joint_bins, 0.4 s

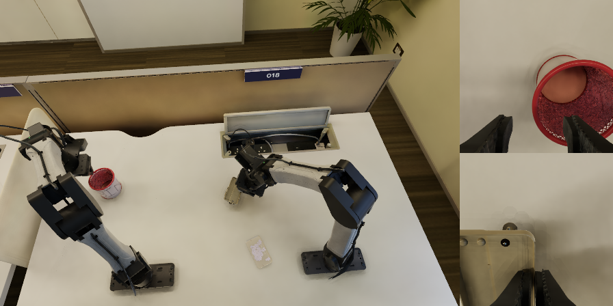R joints 42 102 62 -31 -8 68, 267 -39 47, 14 32 -94, -40 -85 -35, 2. L joints 34 107 93 -67 7 34, 333 512 140, 19 -1 -98, -1 -100 1, 35. Camera -153 32 969, 53 -3 -84, -8 -100 -1

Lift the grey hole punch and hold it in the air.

128 130 125 133 128 128 0 128 128 128 128 128 128 112
